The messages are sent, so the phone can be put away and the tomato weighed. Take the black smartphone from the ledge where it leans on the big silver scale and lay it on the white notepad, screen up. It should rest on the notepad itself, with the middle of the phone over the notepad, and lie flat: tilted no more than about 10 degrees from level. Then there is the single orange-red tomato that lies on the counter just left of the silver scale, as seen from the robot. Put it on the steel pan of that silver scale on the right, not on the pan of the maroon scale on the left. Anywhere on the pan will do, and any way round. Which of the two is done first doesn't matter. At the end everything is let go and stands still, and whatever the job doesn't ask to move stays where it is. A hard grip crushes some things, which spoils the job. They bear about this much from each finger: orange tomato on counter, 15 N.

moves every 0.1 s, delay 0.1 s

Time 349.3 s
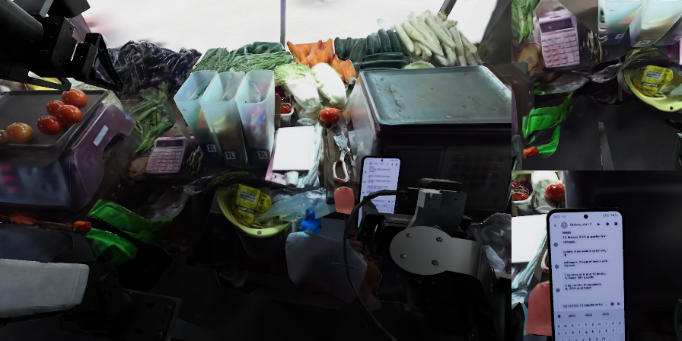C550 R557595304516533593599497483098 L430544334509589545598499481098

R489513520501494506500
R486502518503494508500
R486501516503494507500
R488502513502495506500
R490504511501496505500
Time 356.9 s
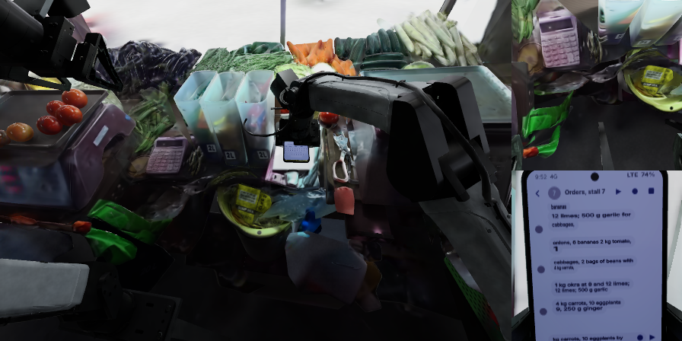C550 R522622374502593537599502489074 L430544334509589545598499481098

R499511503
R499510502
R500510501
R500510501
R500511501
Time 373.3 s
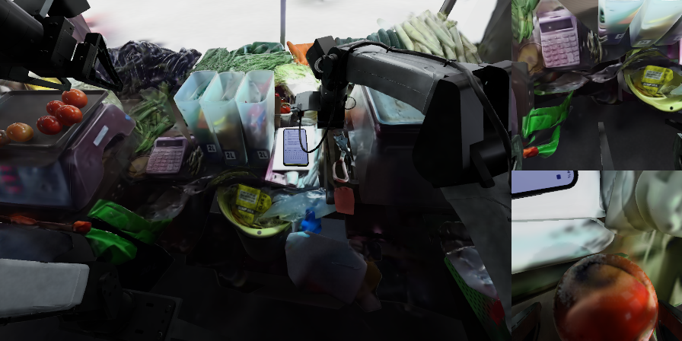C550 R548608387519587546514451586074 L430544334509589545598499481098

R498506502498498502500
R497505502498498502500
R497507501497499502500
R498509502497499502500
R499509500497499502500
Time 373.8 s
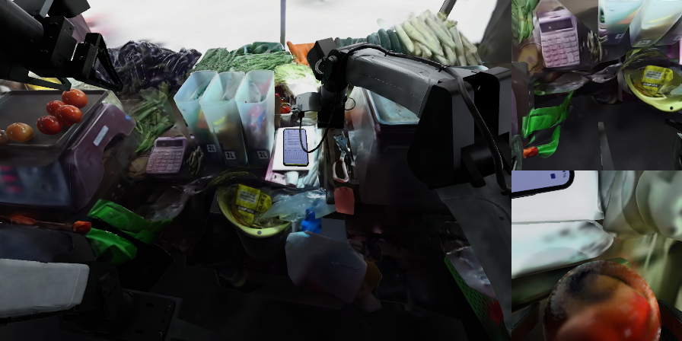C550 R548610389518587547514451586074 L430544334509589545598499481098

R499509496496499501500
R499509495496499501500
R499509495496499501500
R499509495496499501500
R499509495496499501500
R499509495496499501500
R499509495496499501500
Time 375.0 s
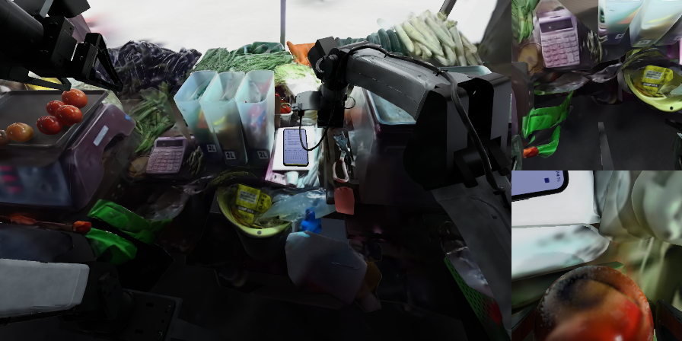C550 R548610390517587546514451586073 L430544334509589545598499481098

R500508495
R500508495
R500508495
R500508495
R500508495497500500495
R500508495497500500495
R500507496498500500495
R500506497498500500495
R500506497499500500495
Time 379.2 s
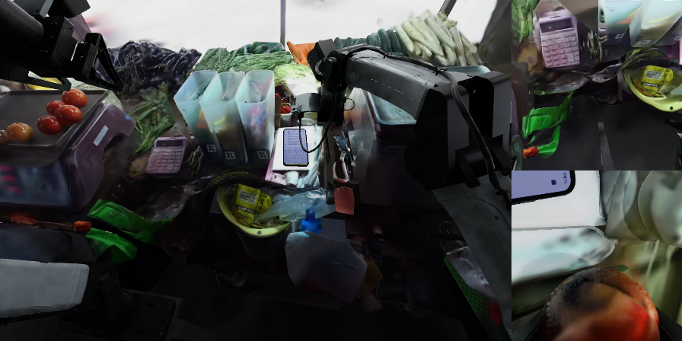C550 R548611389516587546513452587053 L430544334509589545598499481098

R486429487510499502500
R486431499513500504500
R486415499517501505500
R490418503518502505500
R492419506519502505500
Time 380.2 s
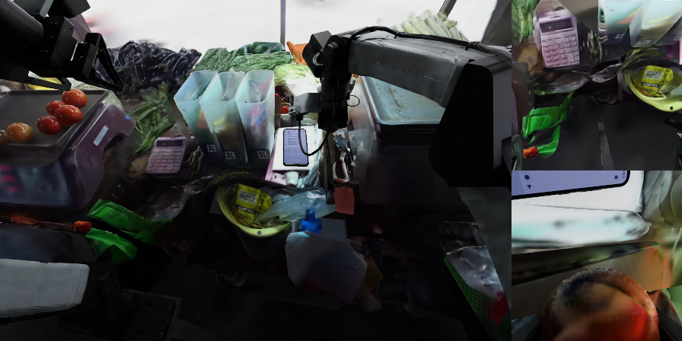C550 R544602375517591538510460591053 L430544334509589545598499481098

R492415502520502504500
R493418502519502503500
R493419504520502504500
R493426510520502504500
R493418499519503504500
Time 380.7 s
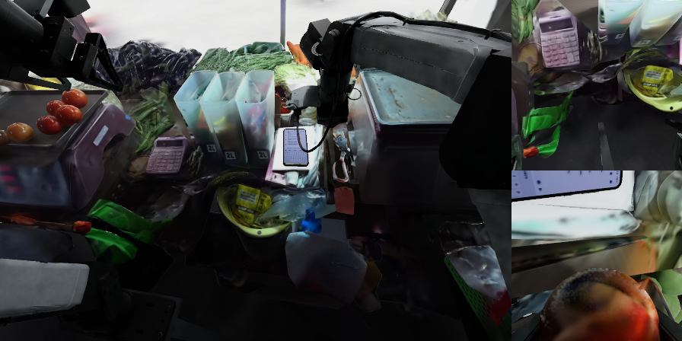C550 R543596372517590540510458590053 L430544334509589545598499481098

R494422500519503504500
R494423502519502504500
R494427507520502505500
R494418498519502504500
R495423498518502504500
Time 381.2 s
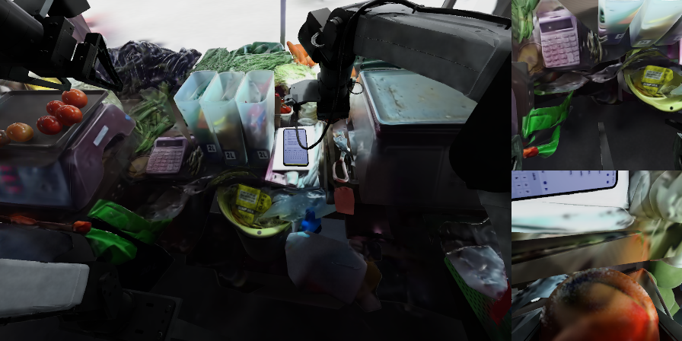C550 R542591370518590541510457590054 L430544334509589545598499481098

R494424500519502504500
R495427506520502505500
R494415497520503504500
R495419498520503504500
R494420500520502505500
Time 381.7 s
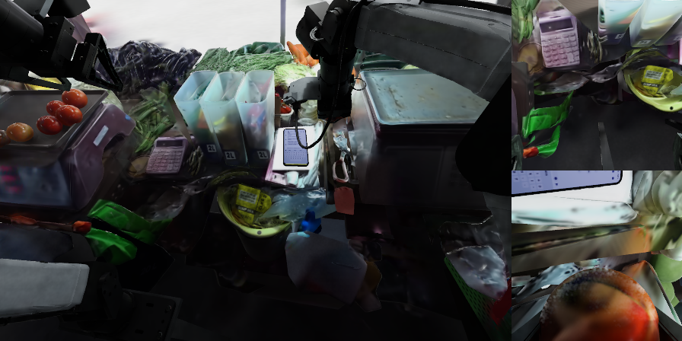C550 R541587366520590540509458590054 L430544334509589545598499481098

R495425505521502506500
R499415495520503505500
R499418497520503505500
R498419499521502506500
R498425504521502506500
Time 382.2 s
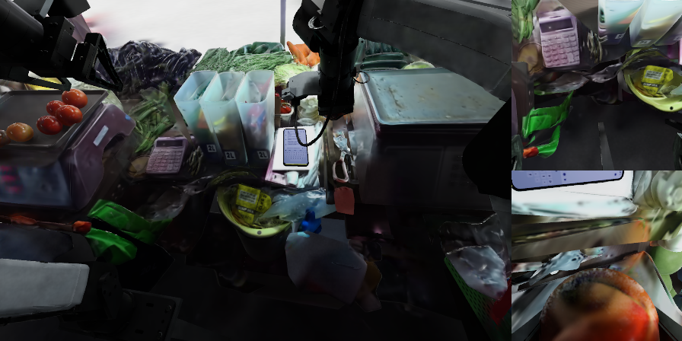C550 R540581362521589540509458590054 L430544334509589545598499481098

R500416494520502506500
R500421494519502505500
R499423496520502506500
R498428501520502506500
R511428498519502506500
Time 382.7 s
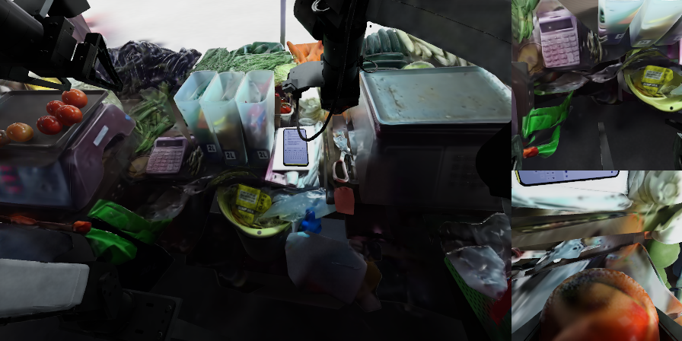C550 R540575359521589541509457590054 L430544334509589545598499481098

R523426493517503506500
R521429494517502506500
R523428493517502506500
R529438495515501505500
R537446494512500505500
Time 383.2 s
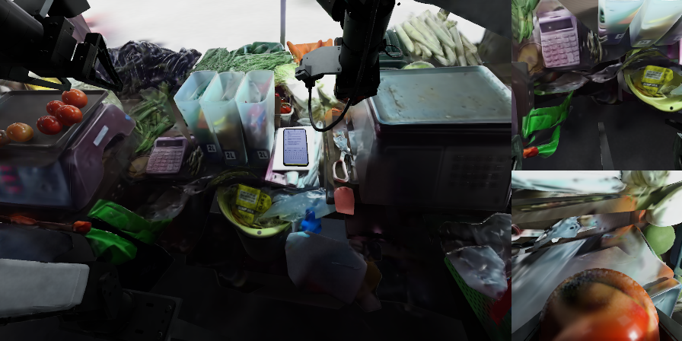C550 R546568356521588542511455589054 L430544334509589545598499481098

R541449496512500505500
R542448498513499506500
R540447498513498505500
R535448500514497505500
R534456501512497505500
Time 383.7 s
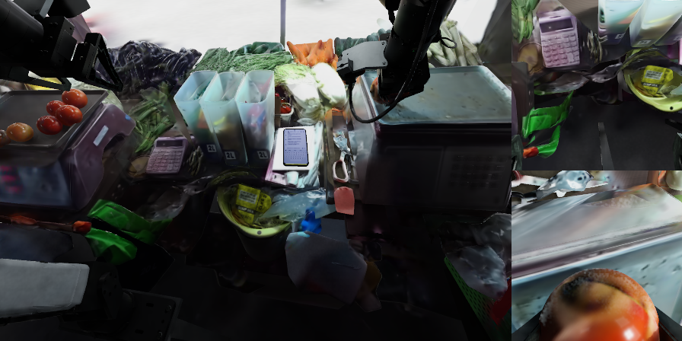C550 R564567352521592534515463592054 L430544334509589545598499481098

R532464499510497504500
R524465500511497504500
R513470502511497503500
R503471504512497503500
R501476504510498502500
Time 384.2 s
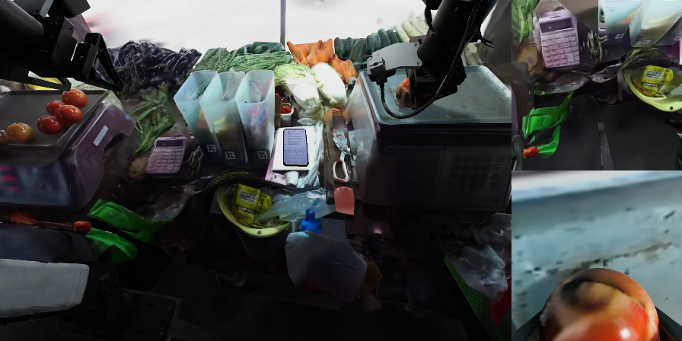C550 R576570351517594528516469594054 L430544334509589545598499481098

R501478504510499502500
R501481504509499501500
R501483504509499501500
R501486504508499501500
R501486504508499501500
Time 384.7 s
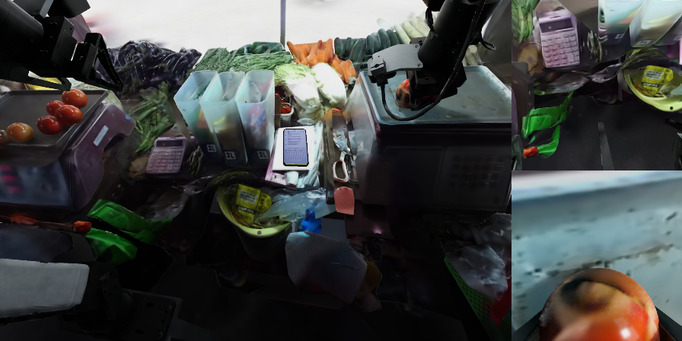C550 R576571351516594529515468594054 L430544334509589545598499481098

R501489504507500501500
R501492504507500501500
R501495504507500501500
R501495504506500501500
R501495505505500501500
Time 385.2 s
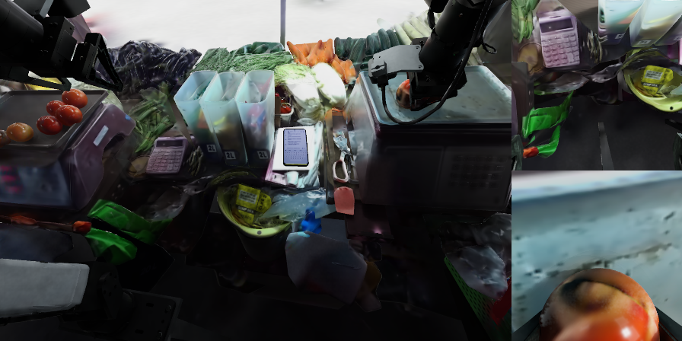C550 R576571351516593532515465593054 L430544334509589545598499481098

R501494504504500500500
R501494503504500500500
R501494503504500500500
R501494503504500500500
R501494503504500500500
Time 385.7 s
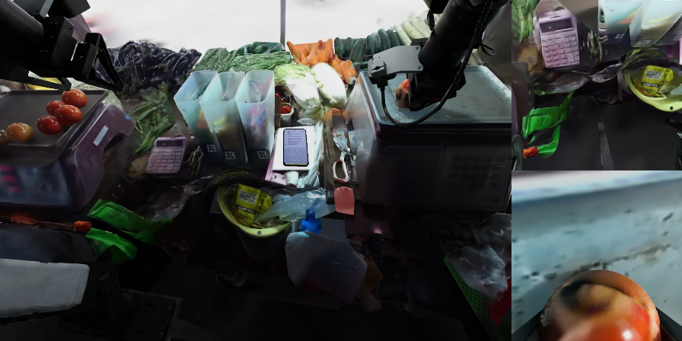C550 R576571351516593533515465592054 L430544334509589545598499481098

R501493502504500500500
R501493502503500500500
R501493502503500500500
R501493502503500500500
R501493503504500500500
R501493503504500501500
R501493503504500501500
R501493502504500500516
R501493502503500500516
R501491502504500501510
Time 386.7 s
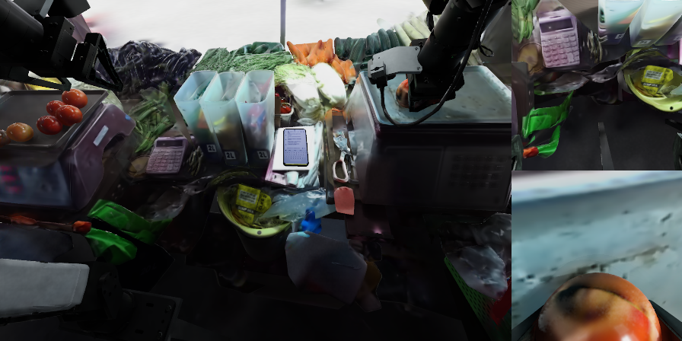C550 R576571352516593535515463592063 L430544334509589545598499481098

R500494499
R500494498
R500494498
R499488496501499500510
R498483494501499500510
R496472488501499500508
R494462484
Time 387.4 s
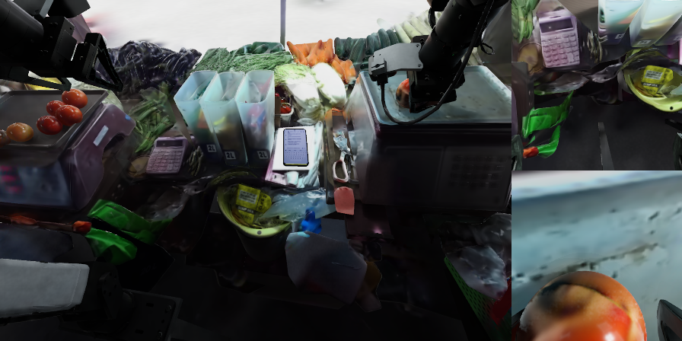C550 R576570352516592535515463592077 L430544334509589545598499481098

R492445480506500500500
R490429480512500500500
R488422477517500500500
R492432481517501500500
R496428479520502499500
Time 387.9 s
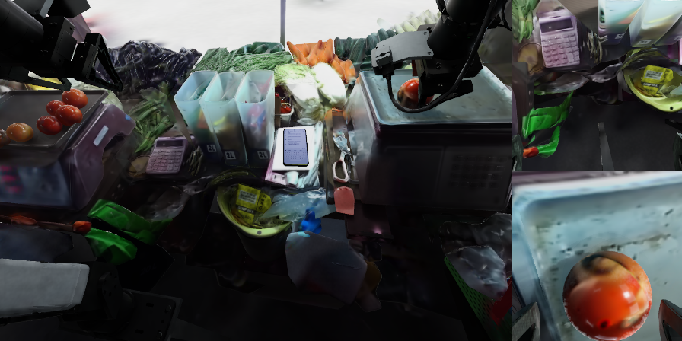C550 R573562344515594529513469594078 L430544334509589545598499481098

R500438487519502499500
R500447493518502500500
R501455497517502500500
R502458499516502500500
R501459500516502500500
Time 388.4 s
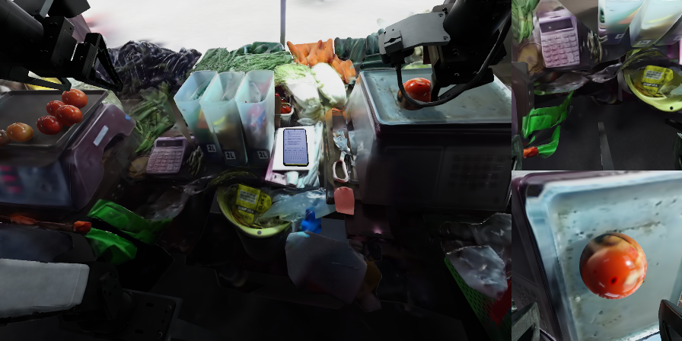C550 R572556340517593532513465593078 L430544334509589545598499481098

R501459500516501501500
R500462500515501501500
R500470501512501501500
R500482503507500501500
R500496504
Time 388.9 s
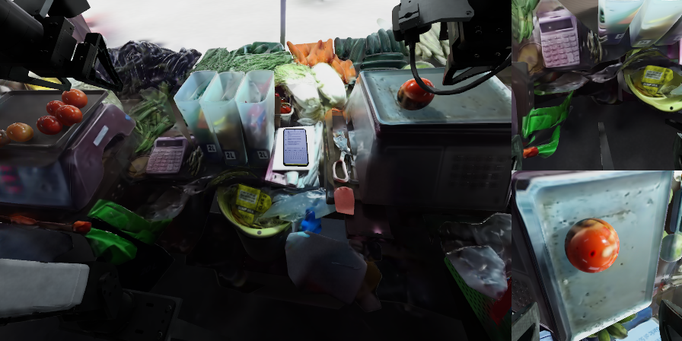C550 R572545339517588544514454588078 L430544334509589545598499481098

R500504504
R500506503
R500506502
R500506502
R499506502
R499506501
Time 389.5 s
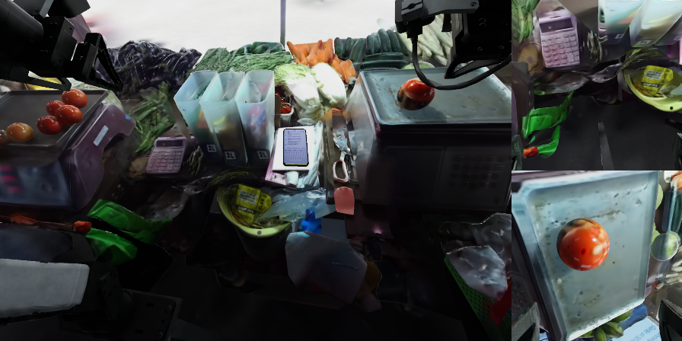C550 R572544340517587546515452586078 L430544334509589545598499481098

R499504500
R499502499
hold
hold
hold
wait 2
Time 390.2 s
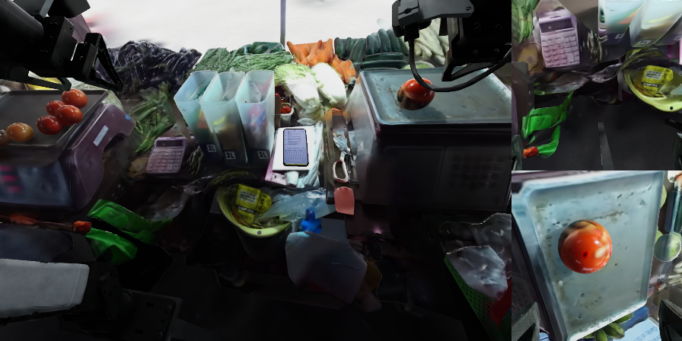C550 R572545340517588545514453587078 L430544334509589545598499481098

hold
hold
hold
hold
hold
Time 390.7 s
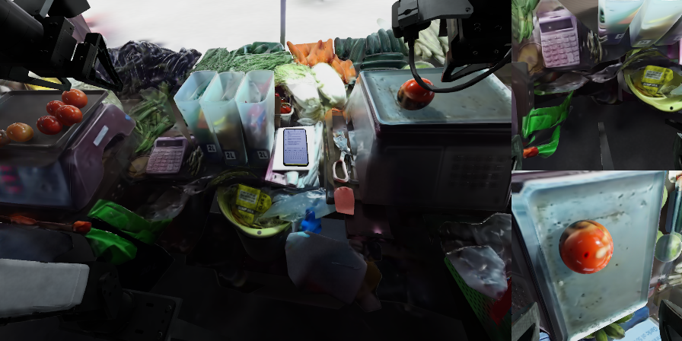C550 R572545340517588544514453587078 L430544334509589545598499481098

hold
hold
hold
hold
hold
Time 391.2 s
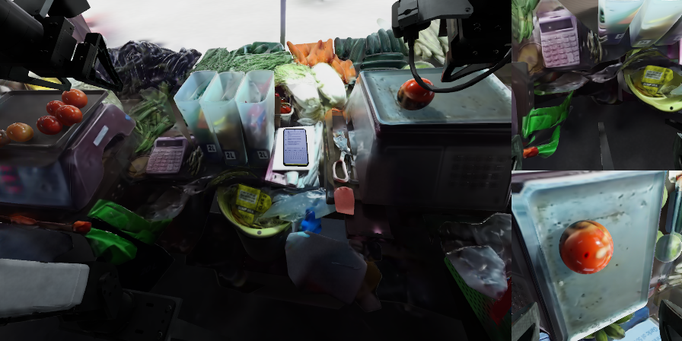C550 R572545340517588544514453587078 L430544334509589545598499481098

done
